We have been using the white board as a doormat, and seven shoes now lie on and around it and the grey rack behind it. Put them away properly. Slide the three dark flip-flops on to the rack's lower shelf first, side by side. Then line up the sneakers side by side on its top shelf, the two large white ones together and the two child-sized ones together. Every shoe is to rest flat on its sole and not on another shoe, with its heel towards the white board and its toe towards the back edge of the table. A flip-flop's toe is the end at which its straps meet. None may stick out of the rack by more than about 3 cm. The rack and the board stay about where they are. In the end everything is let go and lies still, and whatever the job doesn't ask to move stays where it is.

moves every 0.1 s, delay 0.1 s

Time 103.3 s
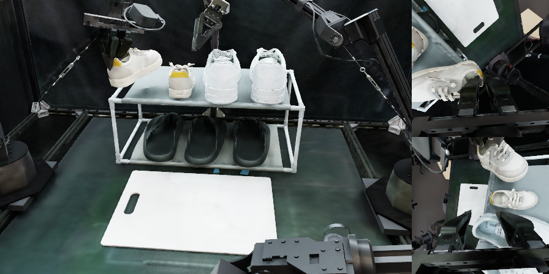C528 R493566481453581466488532594060 L444576473484595474444470423007

R527486476508499497500 L520497513494478503494
R531485470509499497500 L519498512494479502494
R531489468509499496500 L517498512494482502494
R529492472508499496500 L514498510495485502494
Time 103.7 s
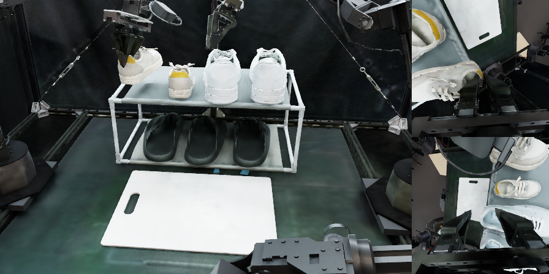C528 R502563475456586473490525596060 L451575477488593465467463413007

R529495473508499496500 L513500509496486501494
R530499472508499495500 L512501509496486501494
R531500470508499495500 L512501509496487501494
R521500478506499497500 L508500507497491500494
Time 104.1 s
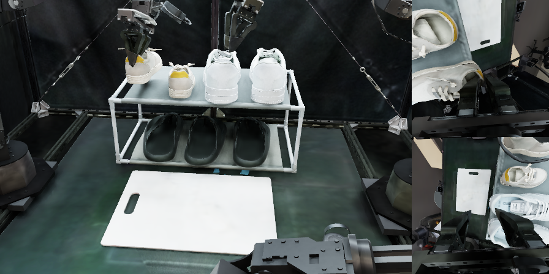C528 R513562466461590481491517598060 L456576480491591459482458411007

R520504479505499496500 L506503506498494499494
R523509477505500495500 L505507505498494499494
R528511470506499494500 L505510505498494500494
R519507479505499496500 L502508504498495500494
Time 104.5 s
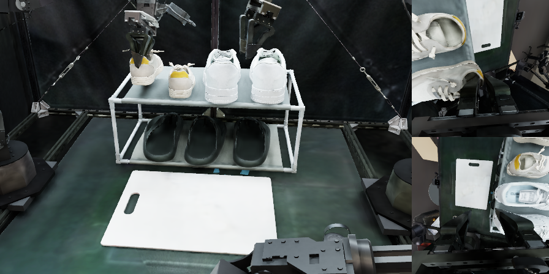C528 R522563458466593487491510599060 L458578481493590457488456411007

R519509479505498496500 L500511502498497500494
R522513478505499495500 L499513501
R526515471506498495500 L498515501
R518511479505498496500 L498510501
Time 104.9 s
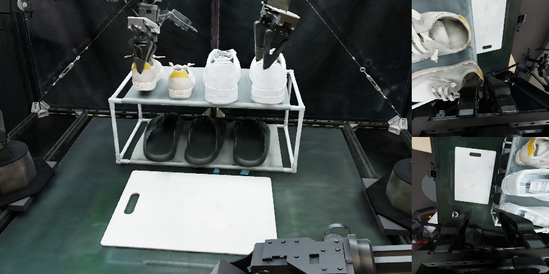C528 R530565450471595493490505599060 L459582482494589456491455411007

R518512481505498496500 L497508501
R522515479505499495500 L498508501
R524515475505498495500 L498508501
R520514478505497495500 L497504502
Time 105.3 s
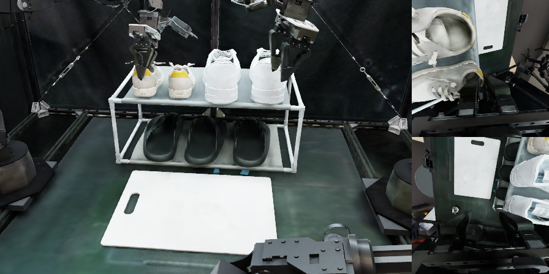C528 R538569442475597498489499599060 L459585482494589455491455411007

R517513482505498495500 L497500502
R510511490503499496500 L497498501500499499514
R505507495502499497500 L497498502500499499513
R502506500 L497498502500499499509
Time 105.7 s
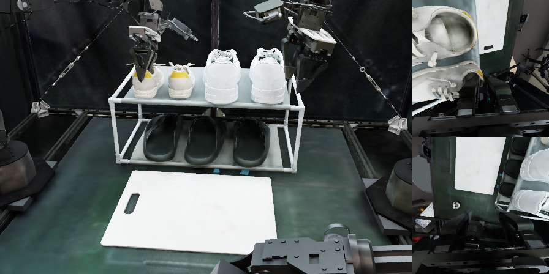C528 R543571436478597501486495599060 L459586482494589455491455411013

R500505501 L498497502
R499505500 L498489505
R499505499 L499481507
R499505500 L500473511
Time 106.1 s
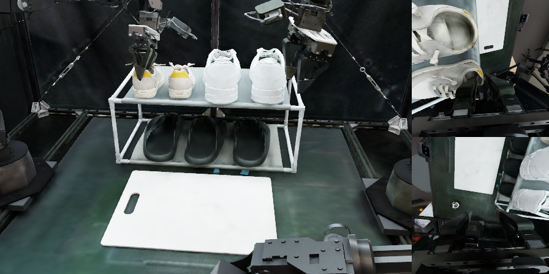C528 R543571436478598502486495599060 L459584483494589456491455411018

R499504500 L502470515
R499502500 L498472511500498499540
L494474505500498499540
L491476499500497497529
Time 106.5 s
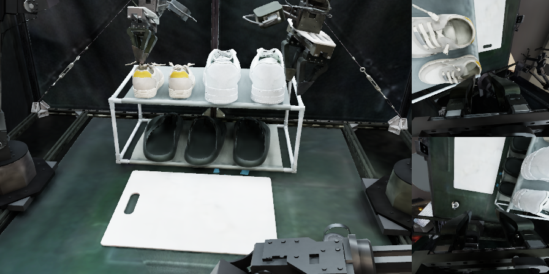C528 R543572436479598502486495599060 L458575486494590456491455411041

L490477497500497496510
L489477496501497494500
L490479495501497495500
L491482496501497496500
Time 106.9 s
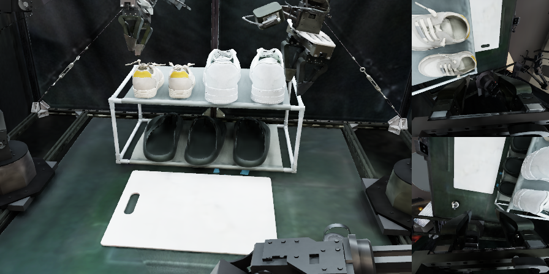C528 R543572436480598502486495599060 L456569485498590456491456411060

L494489497500498498500
L495491498500498498500
L495491498500498497500
L494489497501498497500
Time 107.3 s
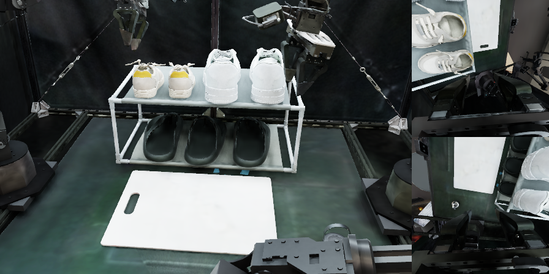C528 R543572436480598502486495599060 L454566484501590456491456410060

L493489497501498497500
L493491496500498497500
L495493498499498498500
L497496498
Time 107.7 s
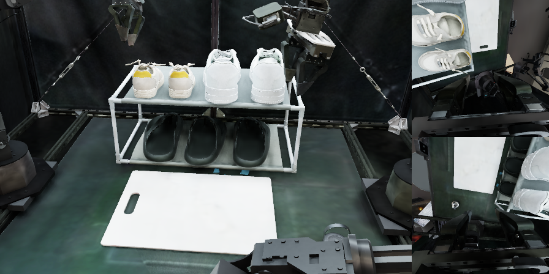C528 R543572436480598502486495599060 L453563484504590457491458410060

L498498499
L498498499
L498498499
L498498499
L498499500
hold
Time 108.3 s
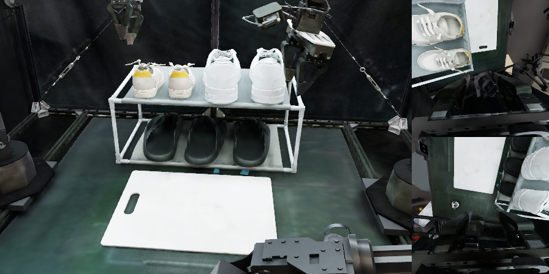C528 R543572436480598502486495599060 L452563483504590457491457410060

hold
hold
hold
hold
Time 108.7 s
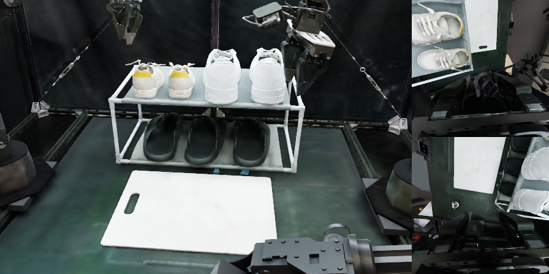C528 R543572436480598502486495599060 L452562483505590456491457410060

hold
hold
hold
hold
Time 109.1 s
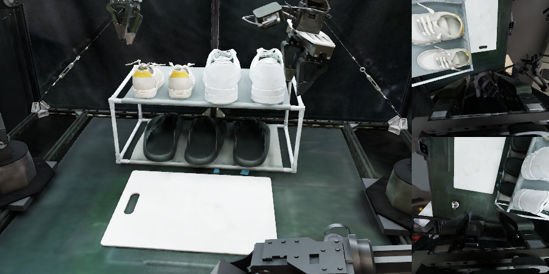C528 R543572436480598502486495599060 L452562483505590456491457410060

hold
hold
hold
hold
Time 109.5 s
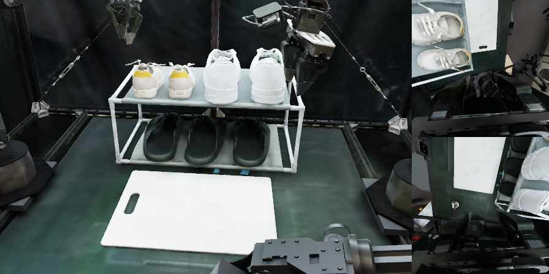C528 R543572436480598502486495599060 L452562483505590456492457410060

done
